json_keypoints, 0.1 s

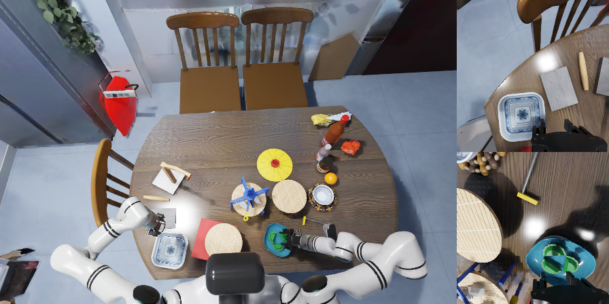R 202 -237 78, 23 45 -86, -96 -6 -29, 42. L 266 281 170, 0 1 -100, 95 -32 0, 42. Camera 71 -10 1302, 42 -1 -91, -5 -100 -2
{"right": {"points": [174.0, -290.9, 181.7, 231.4, -235.0, 87.1, 171.8, -238.8, 69.2]}, "left": {"points": [265.3, 280.5, 289.8, 294.8, 271.2, 169.8, 236.6, 291.1, 169.7]}}

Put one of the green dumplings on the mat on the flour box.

{"right": {"points": [169.9, -289.1, 182.2, 223.9, -236.2, 83.9, 163.7, -239.8, 68.6]}, "left": {"points": [267.0, 288.2, 289.7, 296.8, 278.2, 169.8, 238.2, 298.6, 169.6]}}
